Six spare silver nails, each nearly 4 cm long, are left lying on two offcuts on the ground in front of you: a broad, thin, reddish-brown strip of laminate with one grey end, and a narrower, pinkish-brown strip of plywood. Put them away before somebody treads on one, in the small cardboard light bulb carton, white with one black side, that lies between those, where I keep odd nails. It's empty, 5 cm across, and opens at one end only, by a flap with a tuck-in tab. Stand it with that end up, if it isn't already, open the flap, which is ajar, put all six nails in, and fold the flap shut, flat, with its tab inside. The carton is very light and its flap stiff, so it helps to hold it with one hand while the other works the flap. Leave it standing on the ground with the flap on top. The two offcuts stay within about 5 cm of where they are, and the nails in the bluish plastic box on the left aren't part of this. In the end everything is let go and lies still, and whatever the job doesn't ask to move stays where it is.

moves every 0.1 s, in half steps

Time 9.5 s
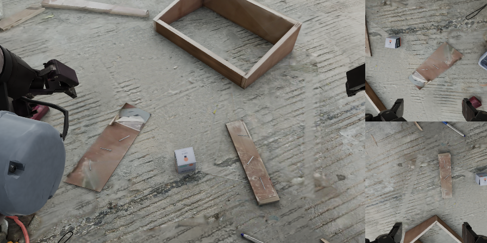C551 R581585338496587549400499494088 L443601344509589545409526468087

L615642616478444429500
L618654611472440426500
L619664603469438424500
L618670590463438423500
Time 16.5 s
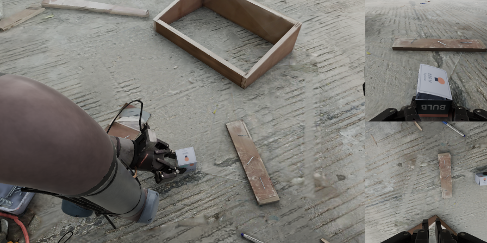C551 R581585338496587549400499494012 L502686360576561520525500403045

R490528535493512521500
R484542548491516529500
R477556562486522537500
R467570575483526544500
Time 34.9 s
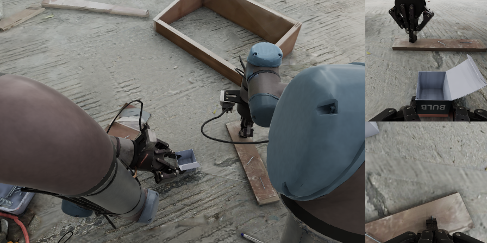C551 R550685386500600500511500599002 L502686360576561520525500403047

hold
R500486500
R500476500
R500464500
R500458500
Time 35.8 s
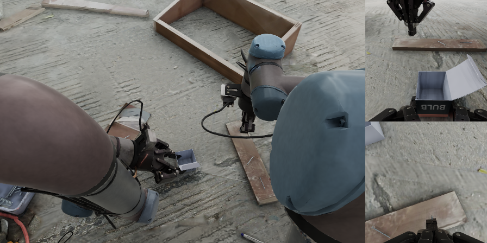C551 R550680386500600500511500599002 L502686360576561520525500403047

hold
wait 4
R438494477497484508498
R309478415489450525498
R311478415489450525498
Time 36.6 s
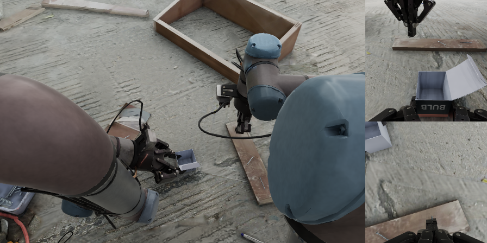C551 R542678383497600499504501600002 L502686360576561520525500403047

R220462348484424536498
R279468373487440529498
R285466360487440529498
R351476396489458521498
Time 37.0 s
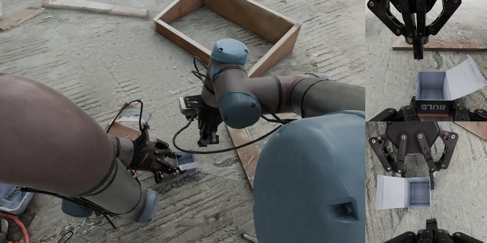C551 R514674368486598491477506597002 L502686360576561520525500403047

R404484428492472513498
R447492457495484507498
R473496477498492504498
R487498488
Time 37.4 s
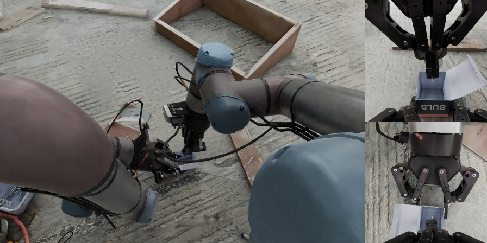C551 R505673362482598487468507595002 L502686360576561520525500403047

R493500493
R496500496
hold
hold
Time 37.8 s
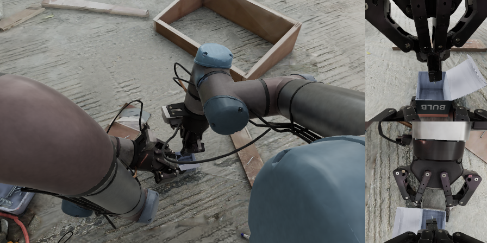C551 R505673361482597487467507594002 L502686360576561520525500403047

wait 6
R502512502
R500524500
R498536500
R498544498
R498544498
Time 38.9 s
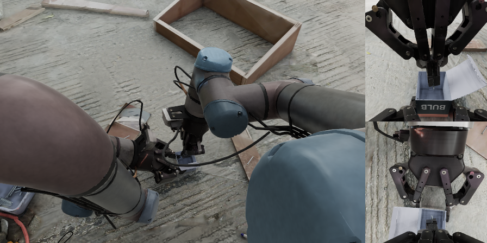C551 R505676361482597487468507594002 L502686360576561520525500403047

R498542496
R498538496
R498528496500500500514
R498518498500500500505
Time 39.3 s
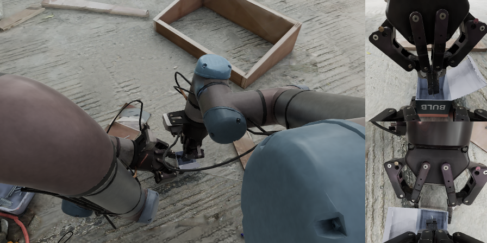C551 R505680361482597487468507594002 L502686360576561520525500403047

R498512498500500500505
R498506498500500500505
R500496498
R502484500
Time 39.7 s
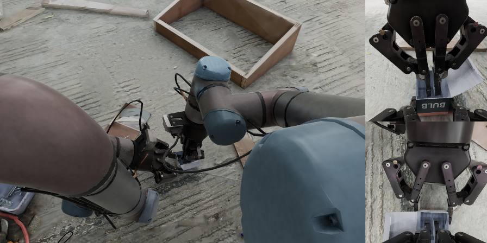C551 R505681361482598487468506594007 L502686360576561520525500403047

R502472500498498500506
R502460500500498500506
R500454502500500500506
R500450502500500500506
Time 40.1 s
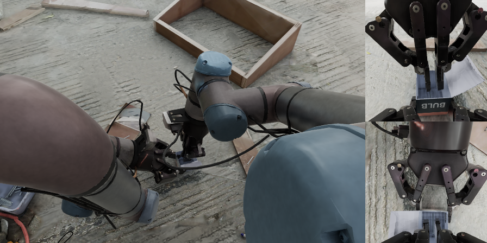C551 R505677361482597487468507594012 L502686360576561520525500403047

R500460502
R500470502
R500482502
R500490500
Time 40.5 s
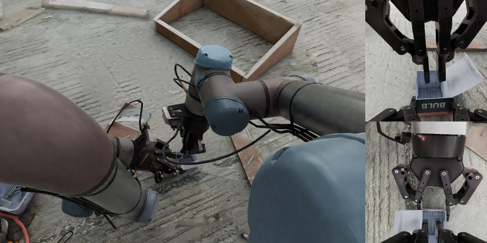C551 R505673361482597487468507594013 L502686360576561520525500403047

R500494500
R500496500
hold
hold
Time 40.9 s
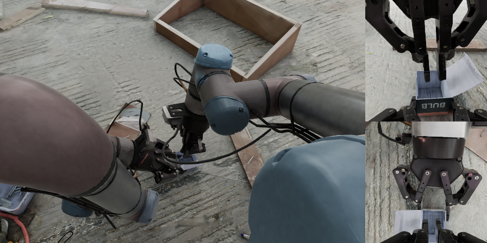C551 R505673361482597487468507594013 L502686360576561520525500403047

R506500503502498500500
R525506507504492500500
R553514512508482499500
R585522516513470495500
R615530520517460492500
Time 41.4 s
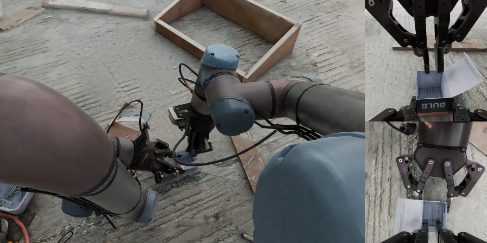C551 R509673362483598488463505593013 L502686360576561520525500403047

R641534519519450490500
R659538517522444488500
R672538510520440486500
R673536504518440484500
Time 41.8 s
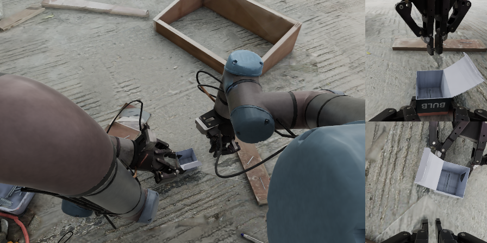C551 R529678365490599494442499582013 L502686360576561520525500403047

R665534497516442484500
R650530492512446483500
R626524489510454485500
R594518489507466489500
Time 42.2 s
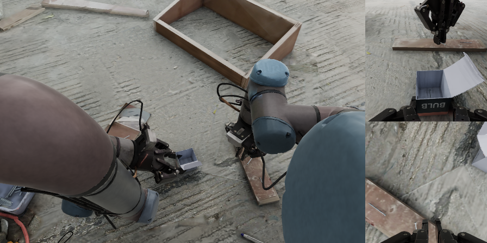C551 R547681364497600499425499566013 L502686360576561520525500403047

R561512491505478493500
R535508494502488496500
R519506496500494498500
R508504497
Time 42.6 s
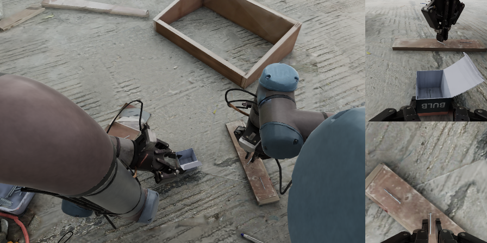C551 R553682364500600500421500561013 L502686360576561520525500403047

R504502498
hold
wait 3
R500508500
R500514502500504500500
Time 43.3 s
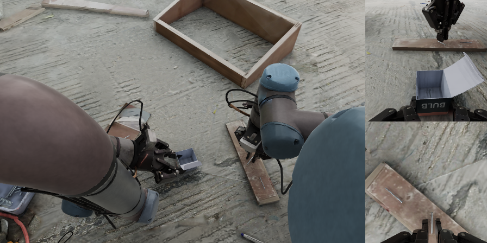C551 R553683363500600500421500561013 L502686360576561520525500403047

R500518502
R500516502
R500514502
R500510502
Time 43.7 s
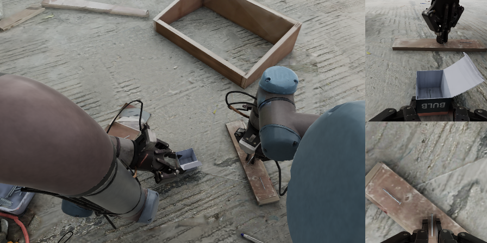C551 R553685364500600500421500562013 L502686360576561520525500403047

R500506502
R500504502
hold
R500502500500500500487
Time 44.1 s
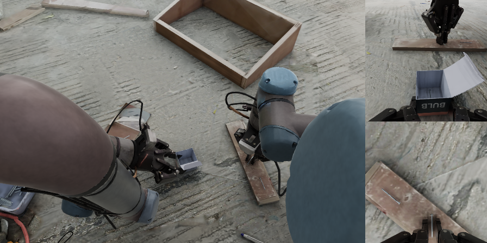C551 R553685364500600500422500562013 L502686360576561520525500403047

R500500500500500500487
R500500500500500500487
hold
hold
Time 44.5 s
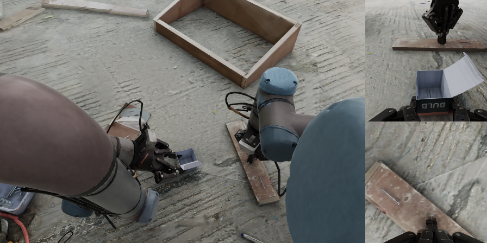C551 R553685364500600500422500562002 L502686360576561520525500403047

hold
R500486500
R500474500
R500462500
R500454502
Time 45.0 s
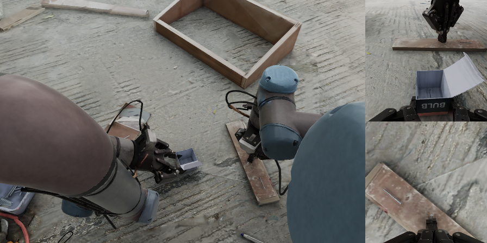C551 R553683363500600499422500562002 L502686360576561520525500403047

R500464502
R500474502
R500484502
R500490502
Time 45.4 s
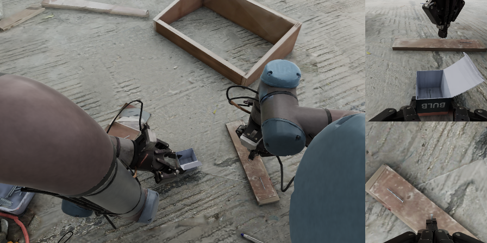C551 R553680364500600499422500562002 L502686360576561520525500403047

R500494502
R500496502
hold
hold
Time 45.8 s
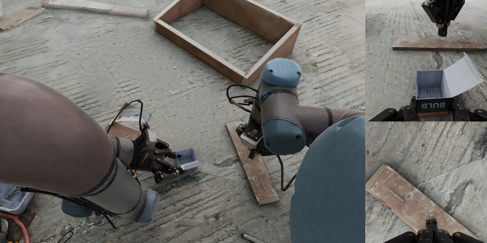C551 R553679364500600500422500562002 L502686360576561520525500403047

R441494505497484508498
R308478508491448523498
R177460490483414540498
R206466485484422536498
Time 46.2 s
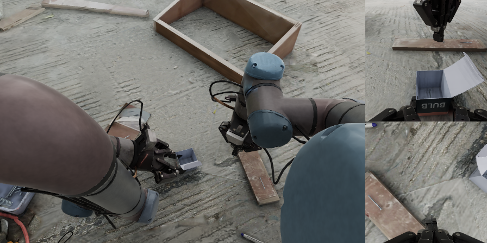C551 R535677365492600496412495548002 L502686360576561520525500403047

R273472481487440529498
R304474469487450525498
R370484475492468515498
R412490482495478511498
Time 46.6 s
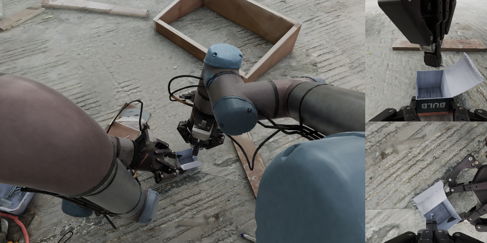C551 R510673362483598489405487527002 L502686360576561520525500403047

R449496488497488506498
R475500493498494504498
R488502497
R494502497
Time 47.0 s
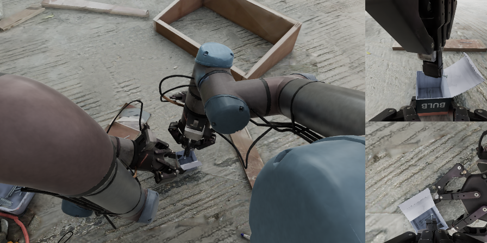C551 R505672361482597487404485524002 L502686360576561520525500403047

R498502498
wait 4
R500512500
R500524500
R500536500
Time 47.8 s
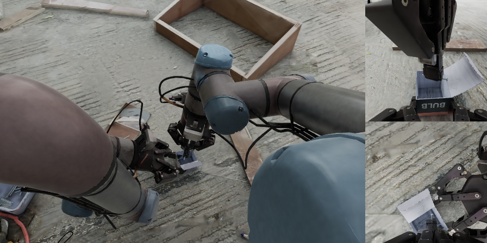C551 R505674361482597486404485524002 L502686360576561520525500403047

R498540498
R498542498
R498540498
R498536498
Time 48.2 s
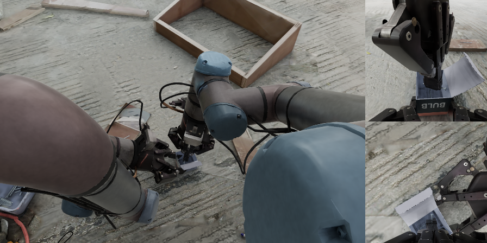C551 R505679361482597486404485524002 L502686360576561520525500403047

R498526500500500500514
R498516500500500500506
R498508500500500500506
R498504500500500500506
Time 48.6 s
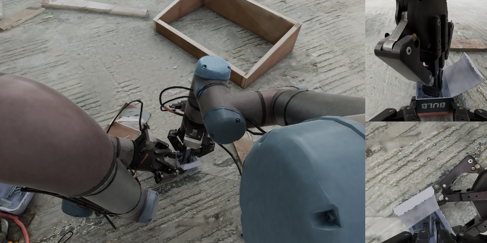C551 R505681361482597486404485524010 L502686360576561520525500403047

R500492500
R502482502
R504470502500500500505
R502458502502500500505
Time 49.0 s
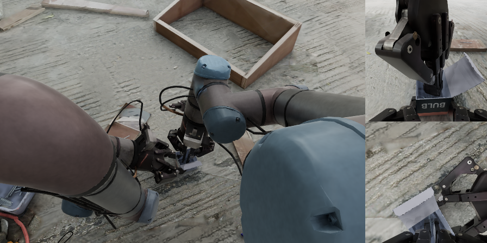C551 R505681360482597486404485524007 L502686360576561520525500403047

R502450504502500500505
R502448502502500500505
R502456502
R502468502
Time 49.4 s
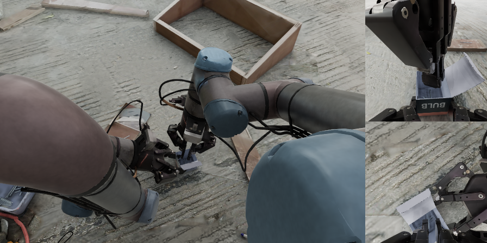C551 R505675361481597486404485524013 L502686360576561520525500403047

R502480502
R502488502
R502492502
R502494502
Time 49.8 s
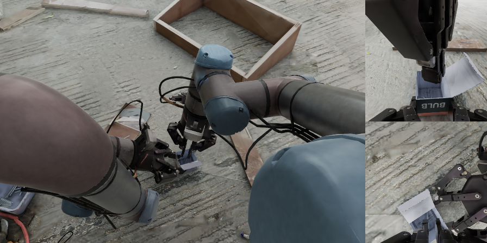C551 R505673361481597487404485524013 L502686360576561520525500403047

R500496502
hold
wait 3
R510504499500498498500
R536508498504492498500
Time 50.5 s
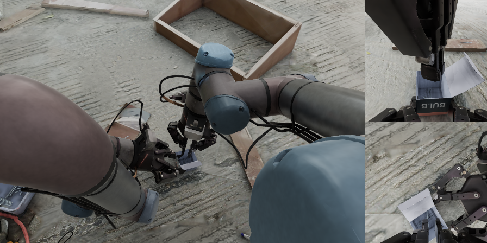C551 R505673361482597487404485523013 L502686360576561520525500403047

R575514495509484495500
R620522488513476493500
R660528477517468490500
R690534464520462488500
